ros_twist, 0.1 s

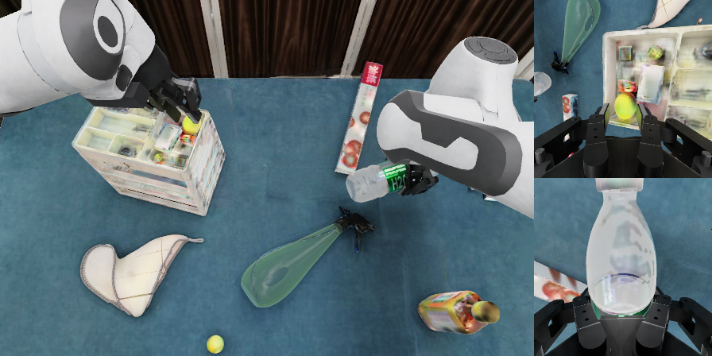R 487 -256 118, -16 8 -98, -94 -31 12, 59. L 528 159 265, -7 -32 -95, 20 92 -32, 35. Camera 176 -3 860, 37 2 -93, 4 -100 0

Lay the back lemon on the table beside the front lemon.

right_twist: {linear: {x: 0.000, y: 0.000, z: 0.000}, angular: {x: 0.00, y: 0.00, z: 0.00}}
right_gripper: {position: 0.019}
left_twist: {linear: {x: 0.000, y: 0.000, z: 0.000}, angular: {x: 0.00, y: 0.00, z: 0.00}}
left_gripper: {position: 0.035}
